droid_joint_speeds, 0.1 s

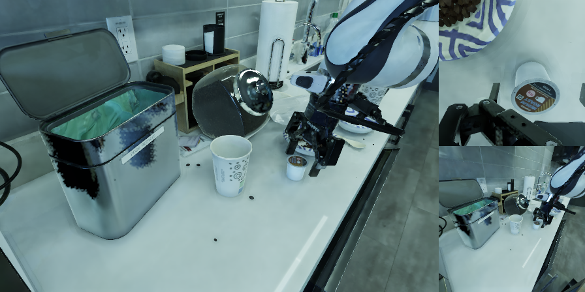R joints 0 3 19 -147 26 154 -90, 437 171 37, 3 24 -97, -99 11 0, 87. Camera 86 569 408, 74 -39 -54, -46 -89 1

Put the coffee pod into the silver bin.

[0.01, 0.00, -0.01, 0.01, -0.04, 0.00, 0.05, 0.47]
